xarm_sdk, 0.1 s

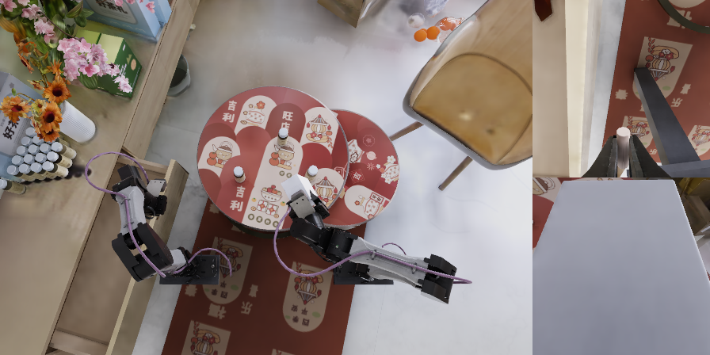R 213 -84 187, 81 20 -55, 45 -81 37, 55. L 190 416 68, -11 -7 -99, -8 -99 8, 7. Camera 6 31 1262, 25 0 -97, 0 -100 0
right.set_servo_cartesian([212.5, -83.9, 187.5, 145.7, -48.7, 56.2])
right.set_gripper_position(519)
left.set_servo_cartesian([190.4, 416.3, 67.7, 175.3, 6.0, -4.9])
left.set_gripper_position(67)

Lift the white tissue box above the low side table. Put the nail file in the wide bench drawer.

right.set_servo_cartesian([209.8, -46.0, 198.8, 143.8, -52.6, 62.0])
right.set_gripper_position(139)
left.set_servo_cartesian([206.8, 465.4, 76.2, 179.5, 0.4, -8.9])
left.set_gripper_position(0)
